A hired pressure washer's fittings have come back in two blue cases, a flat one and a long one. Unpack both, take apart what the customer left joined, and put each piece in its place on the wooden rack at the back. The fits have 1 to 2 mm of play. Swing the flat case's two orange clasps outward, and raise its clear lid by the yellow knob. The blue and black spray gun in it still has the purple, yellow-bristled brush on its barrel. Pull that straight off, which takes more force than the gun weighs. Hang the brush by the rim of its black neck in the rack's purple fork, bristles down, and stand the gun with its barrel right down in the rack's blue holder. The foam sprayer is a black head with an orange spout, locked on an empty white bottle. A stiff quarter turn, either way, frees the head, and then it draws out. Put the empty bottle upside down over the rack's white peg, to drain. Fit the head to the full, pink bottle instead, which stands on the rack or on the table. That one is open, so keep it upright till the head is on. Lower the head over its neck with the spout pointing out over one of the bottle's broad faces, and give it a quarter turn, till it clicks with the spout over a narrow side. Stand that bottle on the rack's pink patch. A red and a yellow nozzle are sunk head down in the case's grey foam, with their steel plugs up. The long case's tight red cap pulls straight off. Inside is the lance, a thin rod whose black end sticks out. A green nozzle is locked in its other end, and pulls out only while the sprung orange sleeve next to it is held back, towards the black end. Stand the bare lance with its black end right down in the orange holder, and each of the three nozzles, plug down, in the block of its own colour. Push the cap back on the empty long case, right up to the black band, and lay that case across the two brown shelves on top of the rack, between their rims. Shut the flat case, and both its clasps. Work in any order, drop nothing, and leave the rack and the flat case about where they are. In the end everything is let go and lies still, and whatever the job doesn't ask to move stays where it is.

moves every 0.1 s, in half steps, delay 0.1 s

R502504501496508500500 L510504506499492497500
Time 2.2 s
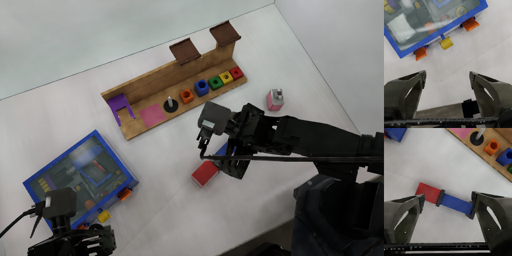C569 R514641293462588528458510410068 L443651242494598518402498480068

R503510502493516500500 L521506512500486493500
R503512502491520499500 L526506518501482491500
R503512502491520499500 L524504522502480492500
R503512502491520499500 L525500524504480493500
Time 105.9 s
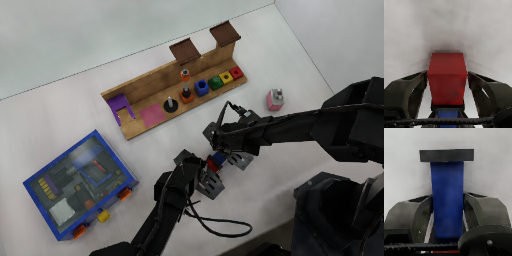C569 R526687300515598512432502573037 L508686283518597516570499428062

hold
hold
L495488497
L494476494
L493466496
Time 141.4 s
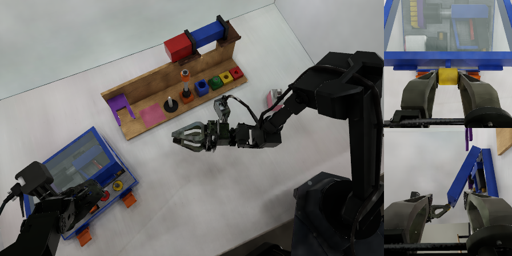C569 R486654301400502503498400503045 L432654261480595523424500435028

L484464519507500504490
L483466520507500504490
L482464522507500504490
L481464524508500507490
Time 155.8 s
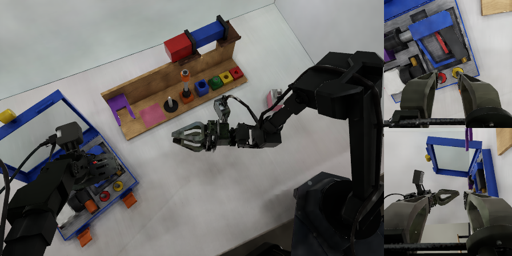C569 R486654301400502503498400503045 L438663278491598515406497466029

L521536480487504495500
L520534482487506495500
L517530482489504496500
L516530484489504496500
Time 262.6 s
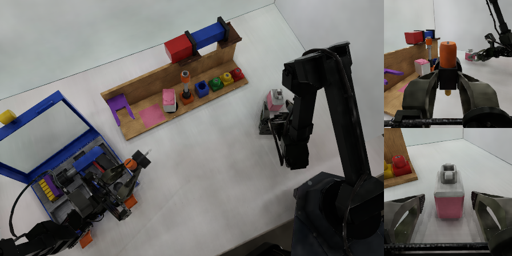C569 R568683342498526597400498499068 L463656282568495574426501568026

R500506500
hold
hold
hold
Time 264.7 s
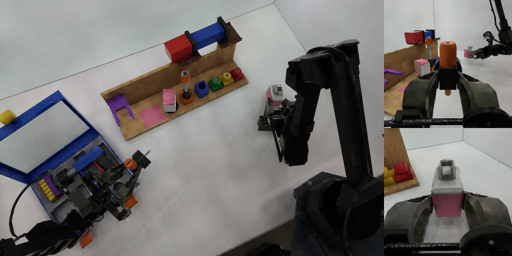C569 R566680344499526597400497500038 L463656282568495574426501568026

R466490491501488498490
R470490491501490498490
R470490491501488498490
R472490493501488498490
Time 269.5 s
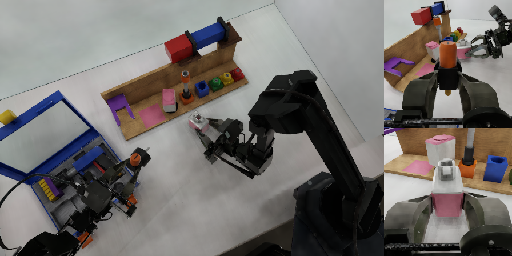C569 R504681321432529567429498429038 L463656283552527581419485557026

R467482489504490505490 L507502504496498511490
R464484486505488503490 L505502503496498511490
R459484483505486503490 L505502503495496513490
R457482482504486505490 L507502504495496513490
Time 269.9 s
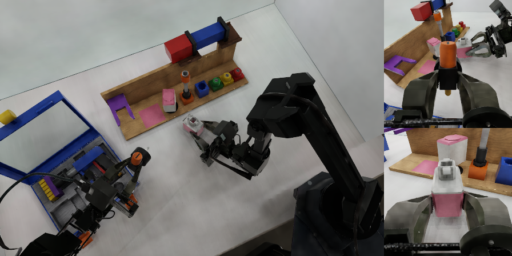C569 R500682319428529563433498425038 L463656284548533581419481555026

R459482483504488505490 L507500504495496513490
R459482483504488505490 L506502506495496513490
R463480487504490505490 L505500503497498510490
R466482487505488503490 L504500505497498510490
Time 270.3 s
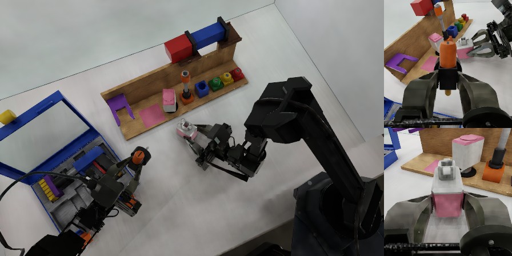C569 R495682315424529558439497421038 L464656284542539582419476554026

R463482485505488503490 L504502505495496513490
R460480481504486505490 L506502506494496515490
R458480477504486505490 L507500504494496515490
R458480480504488505490 L504500505495496513490
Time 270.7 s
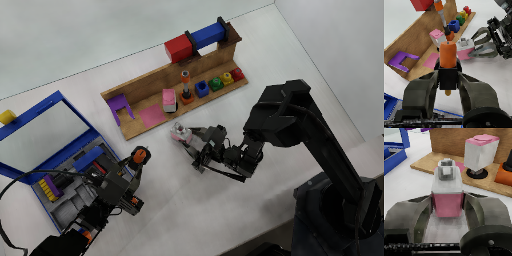C569 R491682312421529554443498418038 L464656285538544581419472552026

R460480481504488505490 L506500506494496510490
R460480481504488505490 L506502506493494512490
R462480482504488505490 L505502508492494514490
R460478481506488506490 L508500507492494514490
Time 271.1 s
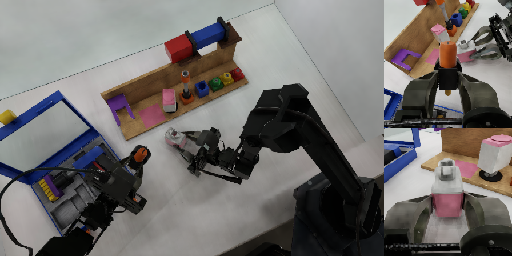C569 R486682309418530549448497415038 L464656285531550581420468551026

R458478477504486505490 L507500509490494513490
R459478478504486505490 L504498512492494514490
R467478485504490505490 L503496511494496510490
R468478483506490506490 L502492515494494510490
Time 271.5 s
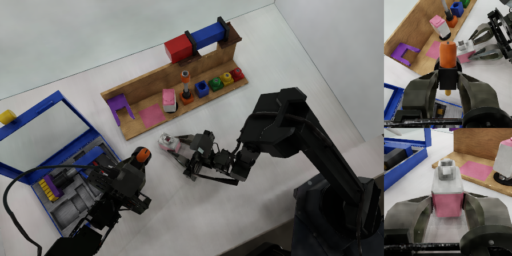C569 R482682305415530543454497411038 L465656285523559578421465550026

R465476481505490508490 L502490520493492512490
R461478476503488507490 L506490522490492513490
R462482475504486505490 L507490520490492513490
R466480482504490505490 L505490519492494509490
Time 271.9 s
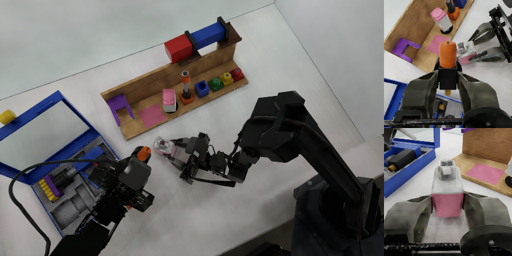C569 R478682302413529540458497409038 L465656285515565575421463548026

R467480481504490505490 L505488519490492508490
R464480478503488507490 L506488522488490509490
R462478477503488507490 L507488523486488508490
R467480478504490505490 L508488521489488507490
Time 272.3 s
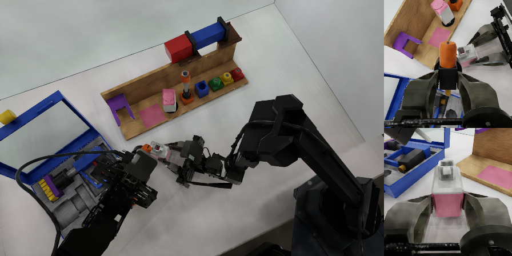C569 R474682298411529535463498407038 L465656286507572569420462547026

R468480479504490505490 L507488520488488504490
R468480479503490507490 L507486520488488504490
R469480482503490507490 L507488520487490502490
R471482483503490507490 L508490519487492502490
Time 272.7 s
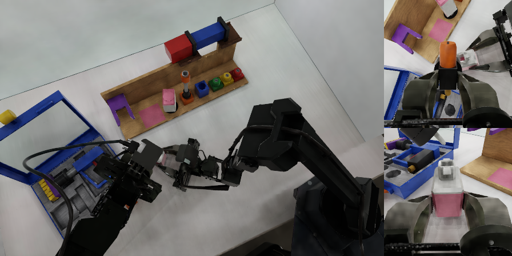C569 R471682295409529531467498406038 L465656287499578563419463545026

R474482485502492504490 L508492519488490500490
R480484490502494504490 L509494517493494500490
R484484492502496504490 L510498518484490500490
R485480498503498507490 L509498520472482500490
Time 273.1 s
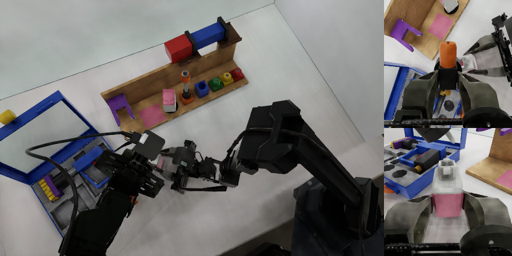C569 R469682293409529528470498405038 L465655288495582556416466543026

R487484499503498507490 L512498519470482499490
R485488498503498507490 L511498516474484496490
R488494497501498505490 L510498518479486497490
R489496496 L509496517485492498490
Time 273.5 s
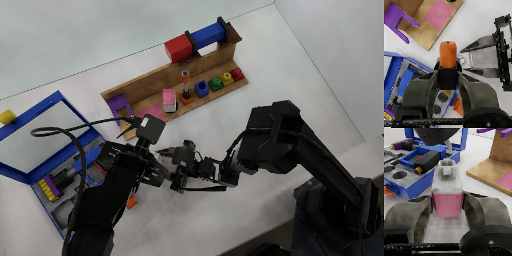C569 R469682293408529528470498405038 L466655289491591541411474538026

R490498497 L510498515483492497490
R490500497 L509498517482492494490
R490500497 L509498517480490495490
R489498498 L506496517484492495490
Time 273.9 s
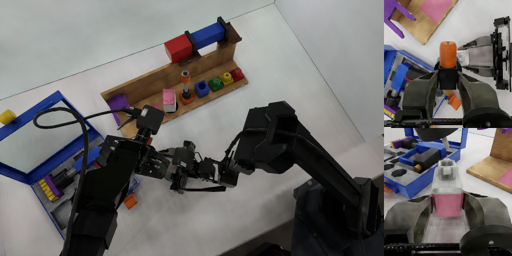C569 R469684293408529528470498405038 L467655289491595529408480535026

R489498498 L504496516484492495490
R489500498 L501498514482490494490
R490500497 L499498513479490492490
R492500498 L498496515484492492490
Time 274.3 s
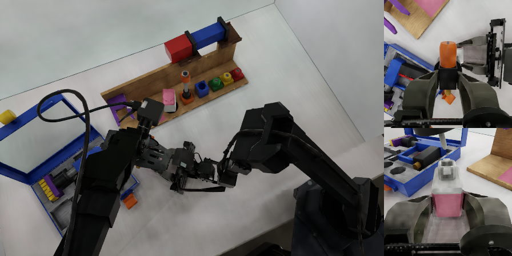C569 R469685293408528528470498405038 L468655289493598517406488532026

R492498498 L498498515478490489490
R493498496 L500498516472486485490
R495498497 L499498513478490489490
R495500497 L497496512491496495490
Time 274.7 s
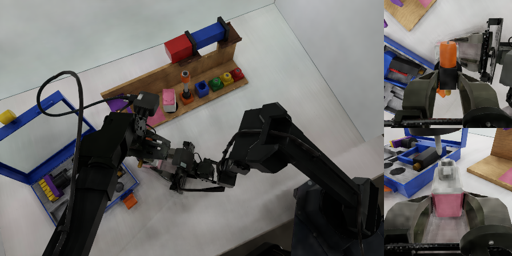C569 R468685293408527528470498405038 L469655290499600501403499526026

R495498497 L497494512
R495498497 L499496513
R498498496 L499494513
R497498498 L499494513
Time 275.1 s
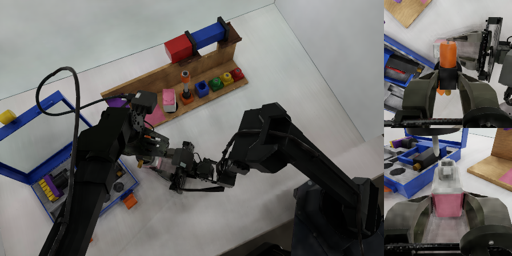C569 R468685293408527528471498404038 L468655290500600499403501525026

R498498496 L498496511
L499498506
L498498503
hold
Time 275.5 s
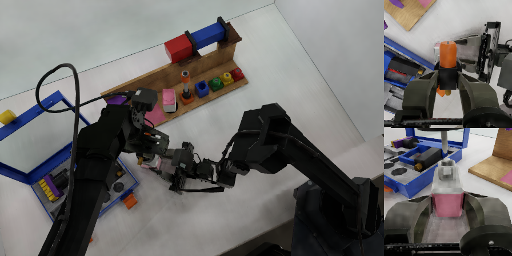C569 R468685292408527527471498404038 L469655291501600499403501525026

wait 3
L498508499
L497514498497498501490
L497516498
L495514497496500502490
L498506499
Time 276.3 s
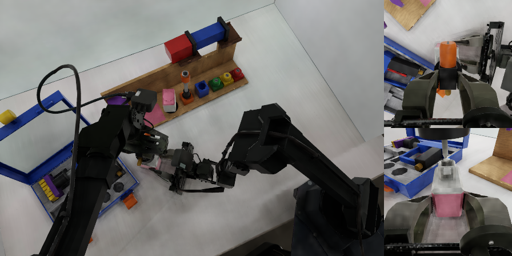C569 R468685292408527527471498404038 L468657291500600498403500525026

hold
L500502500
L502506501
L503506499
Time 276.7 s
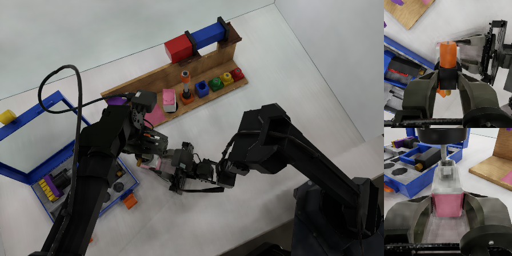C569 R468685292408527527471498404038 L467657291499600497403500525026

L500508500
L501508498
L501512498
L502514497
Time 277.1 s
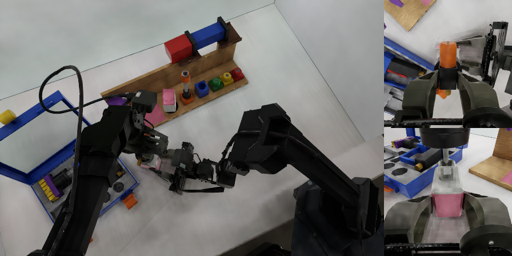C569 R468685292407527527471498404038 L467658292499600498403500525026

L501514494
L500512496
L501514494
L501518494
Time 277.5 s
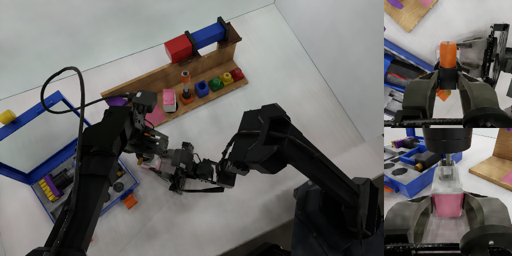C569 R468685292407527527471498404038 L467660292499600499403500525026

L502516492
L501516491
L501516491
L502518489
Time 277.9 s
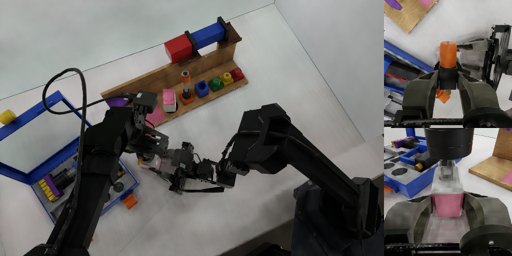C569 R468685292408527527471498404038 L467661293499600499403500525026

L501514491
L502512489
L502510489
L502508489
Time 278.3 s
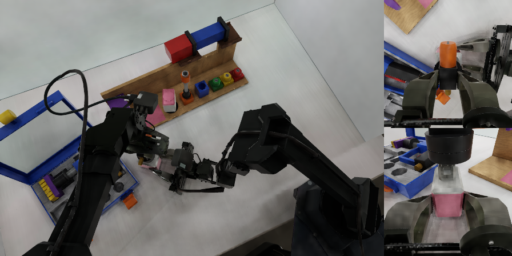C569 R468685292408527527471498404038 L467662293499600499403500525026

L502508489
L502510489
L501506494
L501504494
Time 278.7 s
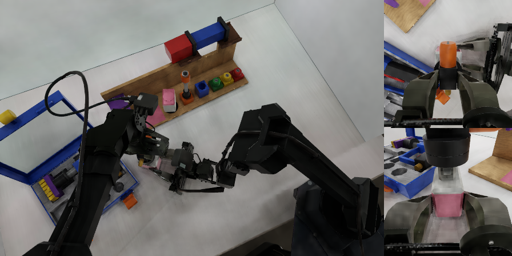C569 R468685292408527527471498404038 L467663292499600498403500525026

L502502497
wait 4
L502500501
L500504500
hold
L500504500
L500504500
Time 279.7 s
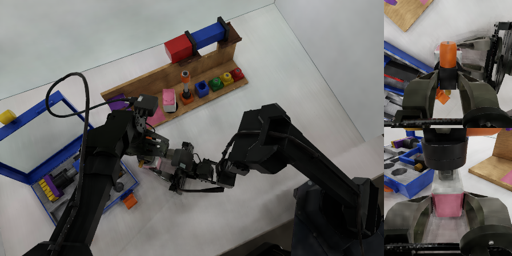C569 R468685292408527527471498404038 L467664292499600498403500525026

L500504500
L501506498
L501504498
L500504500
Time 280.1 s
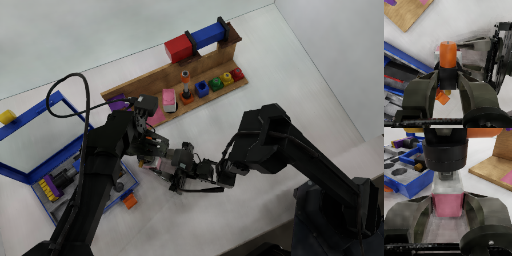C569 R468685292408527527471498404038 L467664292499600498403500525026

L501504498
L501504498
L501506498
L501506498
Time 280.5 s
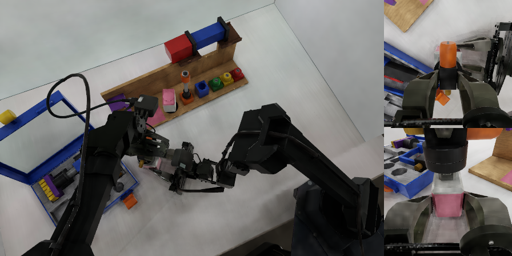C569 R468685292408527527471498404038 L467665292499600498403500525026

L501508498
L501508498
L501508498
L501510498
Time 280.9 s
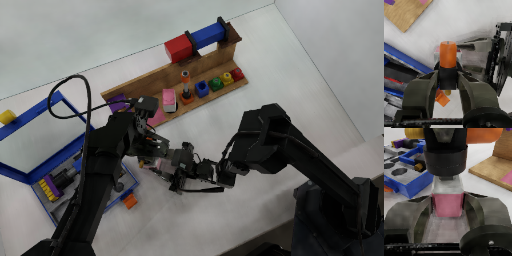C569 R468685292408527527471498404038 L467665292499600498403500525026

L500512500
L501514498
L501512498
L501512498
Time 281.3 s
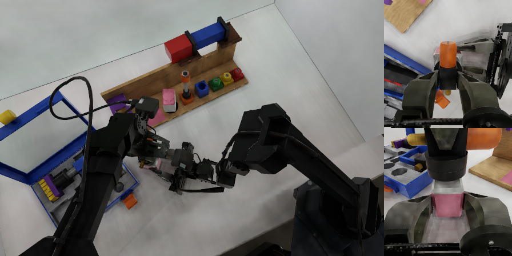C569 R468685292408527527471498404038 L467667292499600498403500525026

L501512498
L500512500
L501510498
L502508497
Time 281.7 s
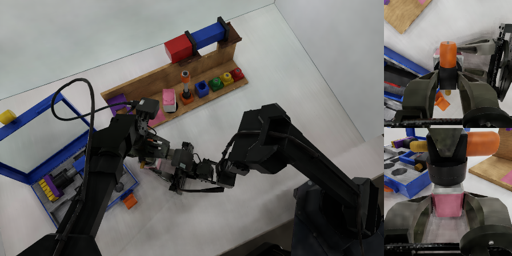C569 R468685292408527527471498404038 L467669292499600498403500525026

L501506498
L501506498
L501506498
L501506498
L501506498
L501506498
L501506498
L501506498
L501506498
L501506498
L501506498
L501506498
L501504498500482500490
L501504498501466498490
L501504498501458498490
L501504498499456497490
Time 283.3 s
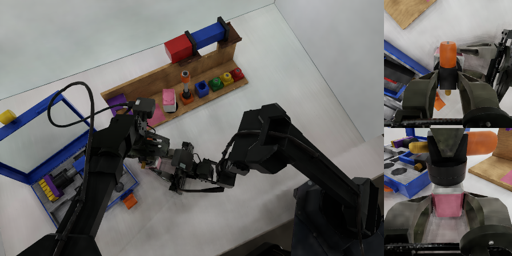C569 R468685292408527527471498404038 L467669292499600498400500509026

L501502498499456497490
L501502498498456499490
L501502498498456499490
L502504497498456499490
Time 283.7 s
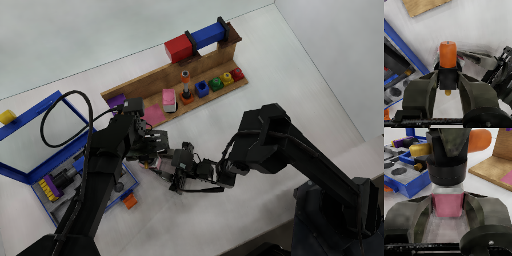C569 R468685292408527527471498404038 L467669292500600498401500484026

L500504496499456497490
L502504497499456497490
L502502497499456497490
L502504497498456499490
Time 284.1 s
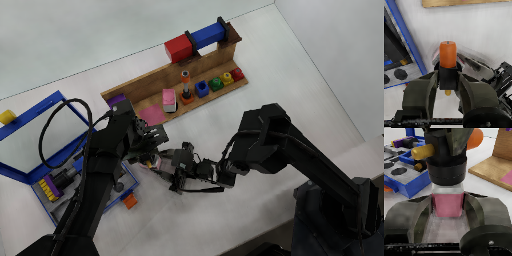C569 R468685292408527527471498404038 L467669293501600498410500457026

L502504497498456499490
L502502497499456497490
L500504496499456497490
L502502497499456497490
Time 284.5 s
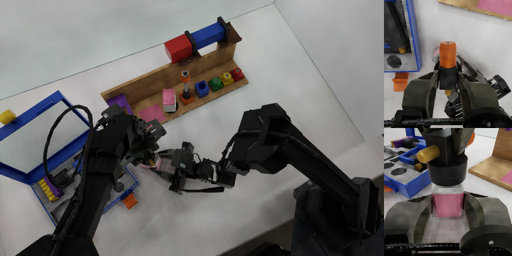C569 R468685292408527527471498404038 L467669293501600499425500433026

L501504494498456499490
L501504494498456499490
L501504494498456499490
L500502496498456499490
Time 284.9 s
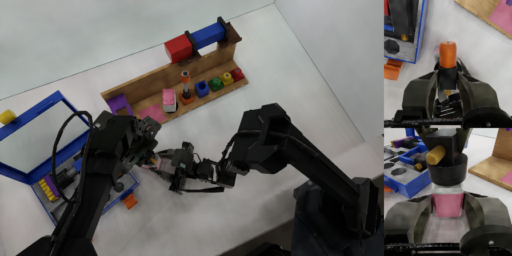C569 R468685292408527527471498404038 L467669293502600499447500415026

L500504496498456499490
L501504494498456499490
L501504494498472499490
L501504494498490499490
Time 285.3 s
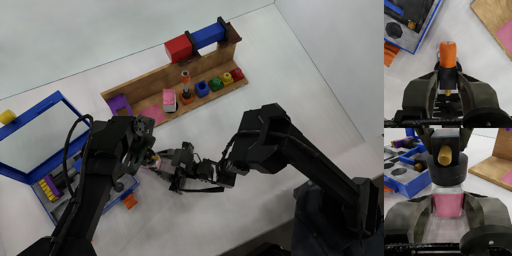C569 R468685292408527527471498404038 L467669293502600500472500404026

L500502496
L501504494
L501502494
L501502494
L501504494
L500504496
L500502496
hold
L502502497
L502502497
L502502497
L500502496
L499502497
L500502496500500500531
L500502496500500500531
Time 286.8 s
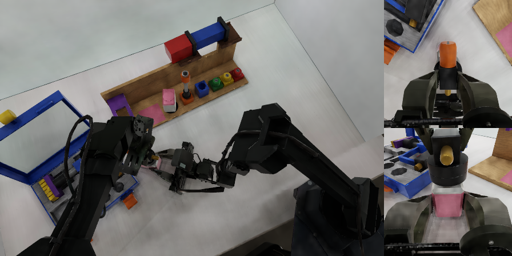C569 R468685292408527527471498404038 L467669293503600500475500403028

L501500498500500500525
L497496505502500501506
L499494506
L497496505
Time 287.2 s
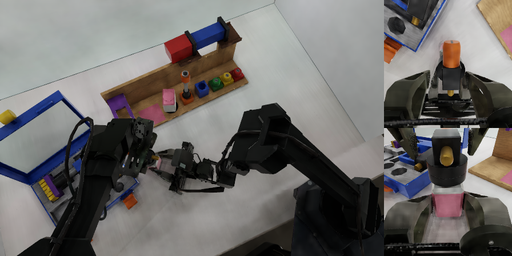C569 R468685292408527527471498404038 L467670292503600499475499403055

L499494506
L500484504
L498472503
L499464506
L499456509
L499454509
L499454509
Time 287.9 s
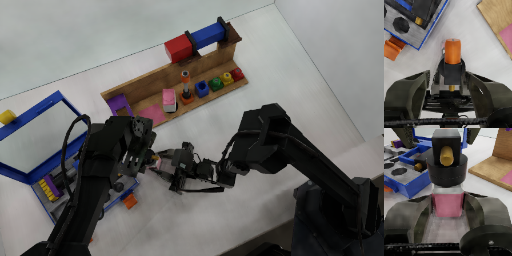C569 R468685292408527527471498404038 L467666291503600498475499403055

L499454509
L499452509
L498454508
L498466508
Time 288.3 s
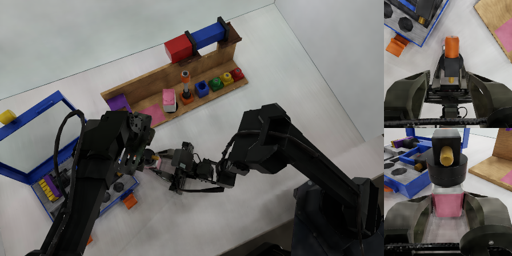C569 R468685292408527527471498404038 L467660291503600498475499403055

L499476509
L495482509503516502500
L489480507505532503500
R499488502 L484480507506542506500
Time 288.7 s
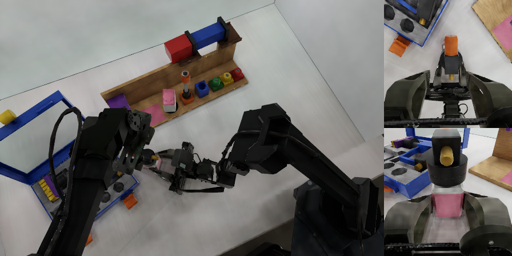C569 R468685292408527527471498404038 L467658291502600498469498405055

R501480503 L479480508506542506500
R500482500 L473484507503542507500
R502486501 L468486507503542507500
R503484507500510500490 L468486507502536504500
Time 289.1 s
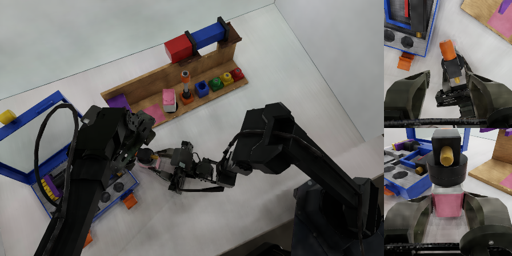C569 R467683292407526527471498404038 L464657291499600498445498417055

R505476515500520500490 L470488508502530504500
R503470518500526500490 L472490509502528504500
R503480514501518498490 L480490509502518504500
R506482517501518498490 L480492509503516502500
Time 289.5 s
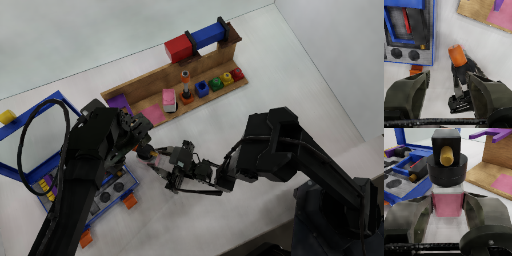C569 R467680295411526537461497408038 L460657291497600498430496429055

R508480526501522498490 L479494508501520503500
R508476530501524498490 L473496507501524503500
R506478522501520498490 L474496508501520503500
R504476528502520501490 L471500506501518503500
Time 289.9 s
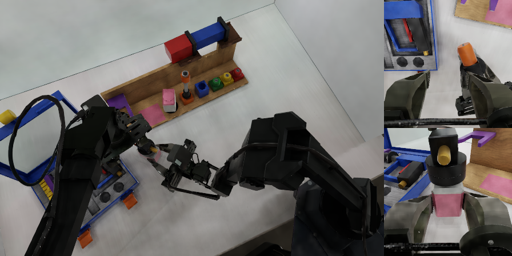C569 R468678298416528547451498413038 L458657292495600499421495439055

R503472534501522503490 L469502505498518503500
R502476539501524503490 L470506503498520503500
R499476537501522503490 L472508504496520502500
R494478534501520503490 L474506505498520503500
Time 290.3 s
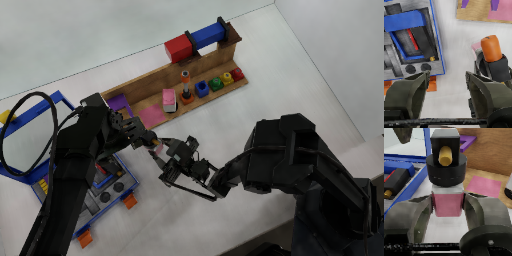C569 R470675303423528558439498420038 L454657291494600498414493449055

R493482535502520501490 L474506505498520503500
R494484538502520501490 L473506507499520502500
R494484538501520503490 L473506507499518502500
R493486531501516503490 L477506507499514502500
